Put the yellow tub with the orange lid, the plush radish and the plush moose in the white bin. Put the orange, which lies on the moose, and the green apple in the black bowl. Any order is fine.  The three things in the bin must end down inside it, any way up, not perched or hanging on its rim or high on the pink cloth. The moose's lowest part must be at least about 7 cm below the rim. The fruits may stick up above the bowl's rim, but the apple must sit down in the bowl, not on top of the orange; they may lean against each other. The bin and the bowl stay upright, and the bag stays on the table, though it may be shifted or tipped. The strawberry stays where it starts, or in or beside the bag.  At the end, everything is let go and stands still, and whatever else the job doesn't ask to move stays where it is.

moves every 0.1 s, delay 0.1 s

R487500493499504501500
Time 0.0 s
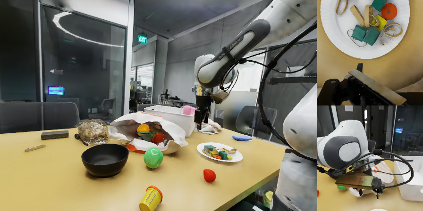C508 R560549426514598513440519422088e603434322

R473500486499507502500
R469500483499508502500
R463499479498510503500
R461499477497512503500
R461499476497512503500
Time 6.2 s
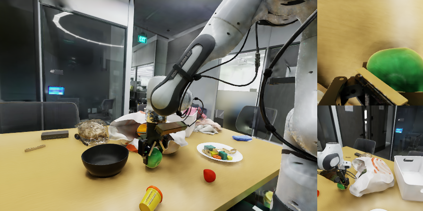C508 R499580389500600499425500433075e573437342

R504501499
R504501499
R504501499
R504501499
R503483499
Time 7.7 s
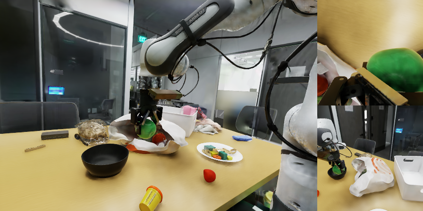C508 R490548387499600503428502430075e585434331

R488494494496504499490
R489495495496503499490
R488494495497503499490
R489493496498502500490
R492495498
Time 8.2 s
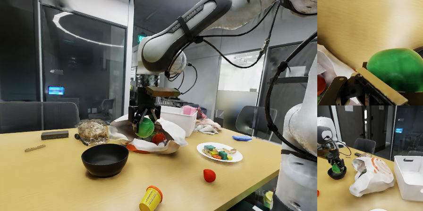C508 R488547386500600501427501432075e584434332

R496497499
hold
R502500502
R503501501
R502500501
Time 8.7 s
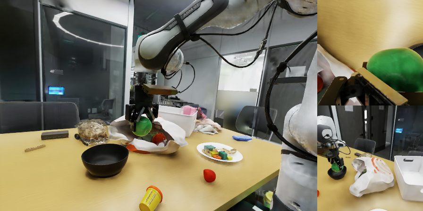C508 R486546386500600500426500432075e583434332

hold
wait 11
R486499499500505500490
R471498499500509500490
R466497500500511500490
R455498501500513500490
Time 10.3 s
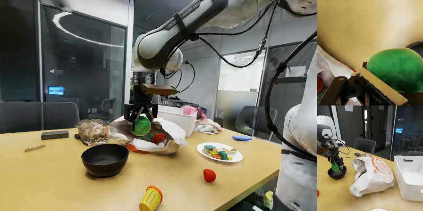C508 R484545385499600500424500435075e582434333

R450500503499515499490
R448501503499515498490
R445507503499516498490
R444512503500517497490
R447516503500516497490
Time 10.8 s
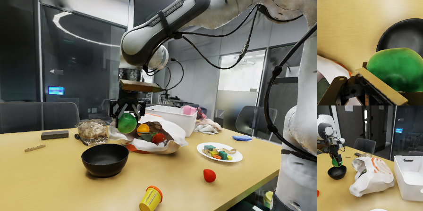C508 R469544385498600500414498449075e573437338

R454527504500516497490
R461537505501517497490
R468541505501516497490
R474547505502513498490
R479547505502510499490
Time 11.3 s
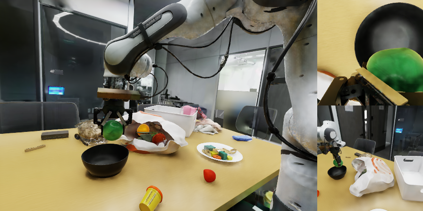C508 R457554384500600498406499466075e561442345

R484545506503508500490
R487536506503506500490
R490530506503505500490
R491525505503503500490
R492522504504502500490
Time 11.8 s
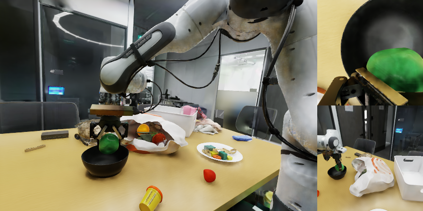C508 R454567384500600497404499474075e554447349

R493521504504502500490
R494519503504502500490
R495518503503501500490
R495517503503501500490
R496517503503501500490
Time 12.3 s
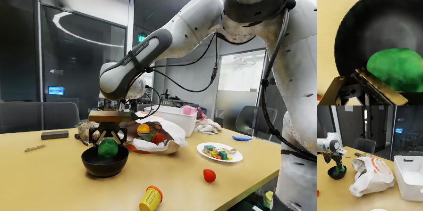C508 R453572385500600497403499474075e552448350

R496517503503501500490
R496514503504501500514
R496511503504501500513
R496509503504501499513
R497507503503501499507
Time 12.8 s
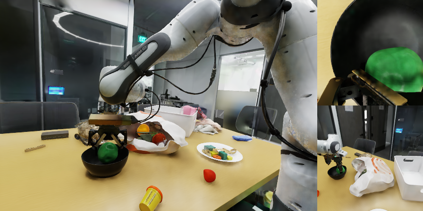C508 R453575385500600497403499474085e550449351

R497507503503501500500
R496507502
R497505501
R498503501
hold
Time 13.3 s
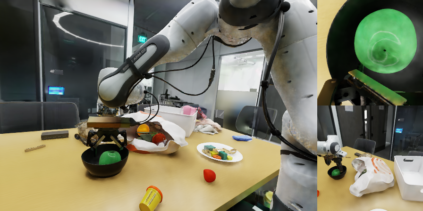C508 R453576385500600500403500475088e549450350

hold
hold
hold
hold
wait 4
R501481499
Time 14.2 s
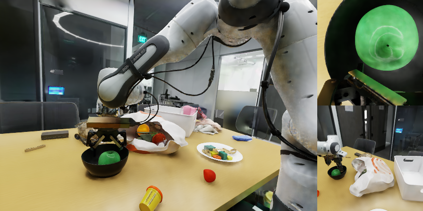C508 R452576386500600500403500475088e549450350

R501463499
R503443499
R505428497
R508422497
R509422497
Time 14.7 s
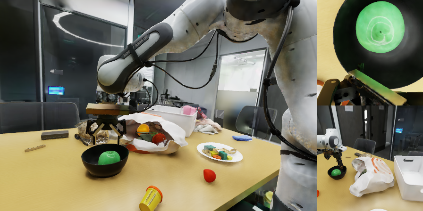C508 R451562388499600502403500476088e553447348

R515433511500500497500
R521444524502500496500
R524467536506500494500
R526484544508499493500
R525496543509499492500
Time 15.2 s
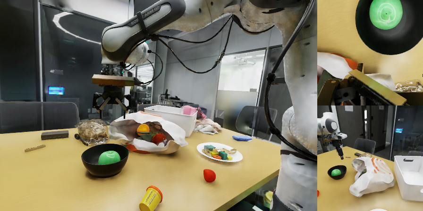C508 R455539396502600508403503478088e561442345

R525502542509500492500
R523504542509500492500
R522506541510501492500
R521506542510502493500
R520506542510502493500
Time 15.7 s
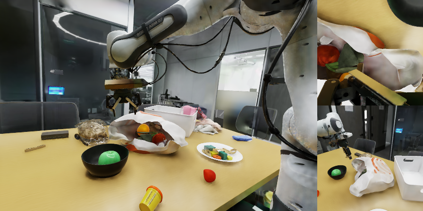C508 R464539413510597522403515479088e561442346

R519506542510502493500
R512505529507501495500
R509505526506501496500
R508504524505501497500
R508503524505501497500
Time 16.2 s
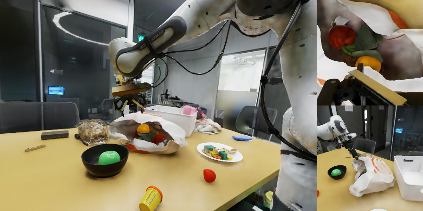C508 R471540426518593533404524483088e560443348

R507504522505501497500
R505504519504501498500
R504504516503500498500
R503504514503500499500
R502503512
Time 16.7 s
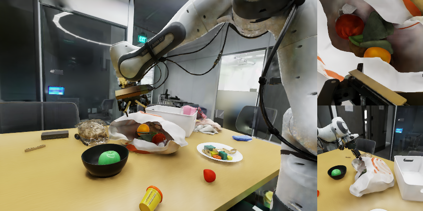C508 R474540433521590538405529486088e559444349

R501504511502500500500
R501504511502500499500
R502504511
R500504509
R499504506
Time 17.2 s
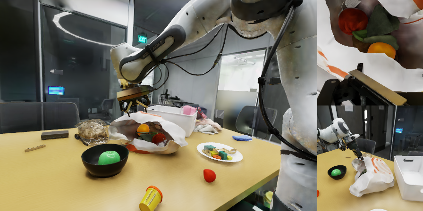C508 R475541436523588541406530487088e558445350

R499503504
R498503503
R499503503
R499503503
R499503503
R498502502
R498501501
hold
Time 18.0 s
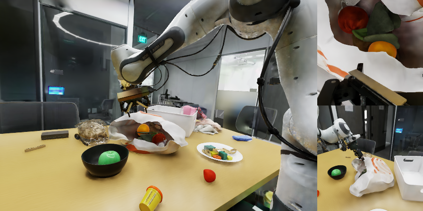C508 R475541437523588541406530487088e558445351

hold
hold
hold
hold
hold
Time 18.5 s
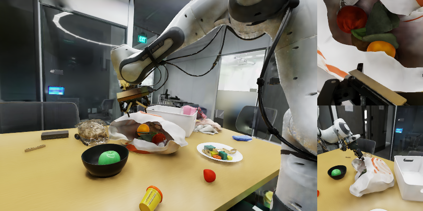C508 R475542437523588541406530487088e557446351

hold
R503509511494499498500
R505518522487497495500
R505522525485498495500
R505528528482498494500
R503530527480498493500
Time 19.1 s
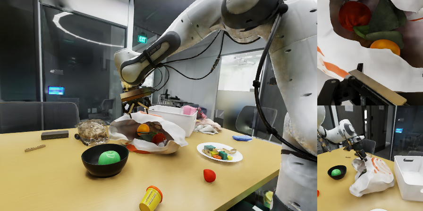C508 R477545443524591534407532482088e555449355

R503536522482498494500
R503540519486498496500
R503539514490499497500
R503535506492499498500
R502530502495500499500
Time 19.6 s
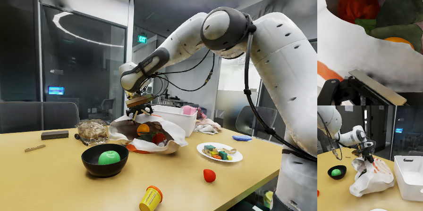C508 R481559453530593520410534474088e549458366

R503531501496500500500
R505535501497500501500
R504527501
R504519499
R502508497
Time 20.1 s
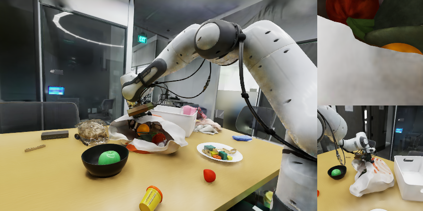C508 R484571456531593518410535474088e546463370

R501502495
R500499494499500501460
R500499494499500501460
R500499494499500501460
R500499494499500501460
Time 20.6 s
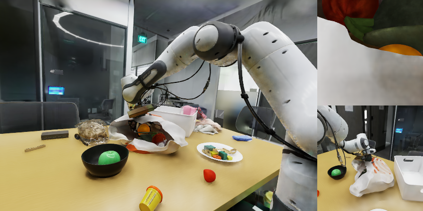C508 R484573456531593518410535474073e546464371

R501499494499500501460
R501499494499500501460
R502498495499500500460
R502498496
R502498497
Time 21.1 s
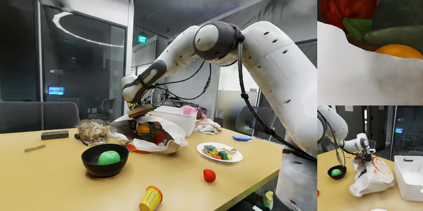C508 R483573455530594517410533473071e546464370

R502499499
hold
R496483497
R490466495
R485449488
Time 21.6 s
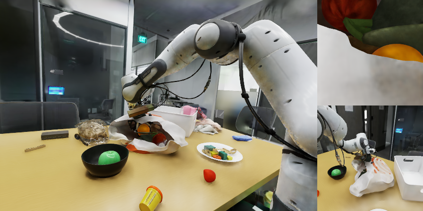C508 R483571454530594517410533473071e546462369

R481437483
R480435475
R480438468
R482446461
R483452457
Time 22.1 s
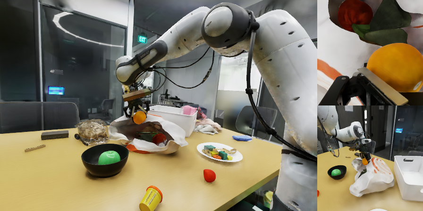C508 R477549446529594517410533472071e548456363

R488466466
R492478477
R497490490500503499490
R500497497500503499490
R501500500500504499490
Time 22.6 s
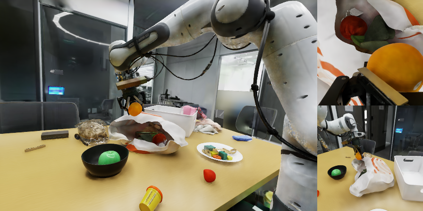C508 R472538435529594517410533470071e550452357

R501500500500504499490
R494500487499500501490
R487500474497497502490
R484500470497495503490
R481499464496492504490
R479498462496491505490
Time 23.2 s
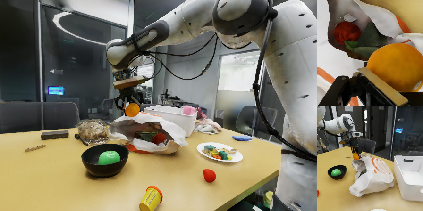C508 R469539428527595515411531467071e551451356

R478499462496489505490
R478499461496488506490
R477499460496488506490
R478499461496488506490
R478499461495488506490
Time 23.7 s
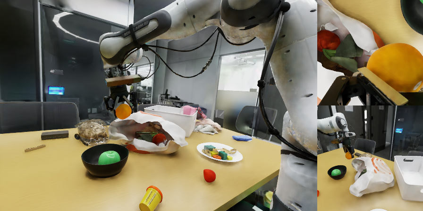C508 R460539413519597512414523454071e552449352

R477500461495488506490
R477500462496488506490
R477506463496488506490
R477513463496487506490
R479516466495488506490
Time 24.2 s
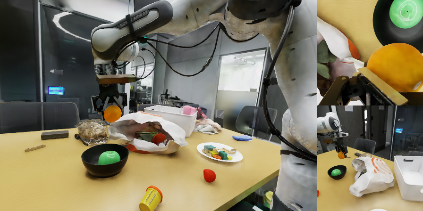C508 R452539397512599508421514441071e553447348

R483527473495488506490
R486535480495488506490
R488539486495488506490
R491544493496490506490
R492545498497492505490
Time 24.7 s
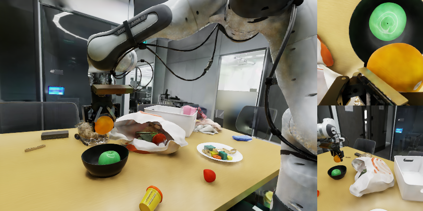C508 R447550386505600503430505429071e552447348

R493543501497493504490
R493534502498495503490
R492528503498496503490
R492523502499498503490
R492519502
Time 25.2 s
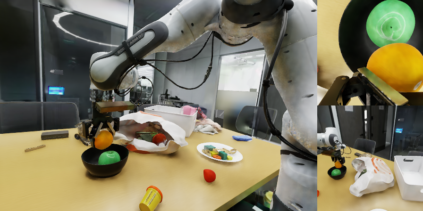C508 R447564386502600501434502425071e550450350

R492517502
R492515503
R492513504
R493513504
R493514504
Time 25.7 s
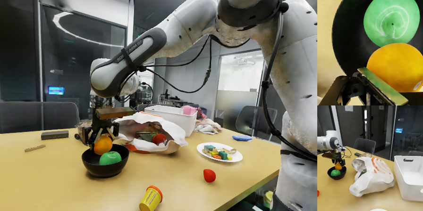C508 R447569385501600500434501425071e548451351

R494514504
R494512504
R494509504500499501517
R494505505500499501517
R493504505500499501517
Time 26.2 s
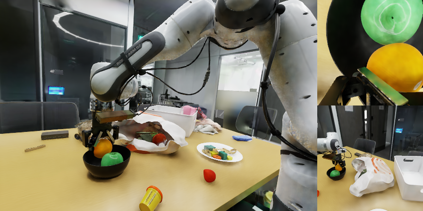C508 R447572385501600500434500425074e547452351

R493503505500499501510
R493503505
R493503504
R493502503
R494501503
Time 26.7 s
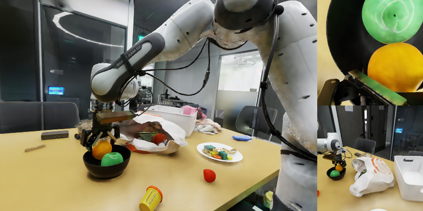C508 R447573386501600499434500425088e547452352

R495500502
R498500502
hold
hold
hold
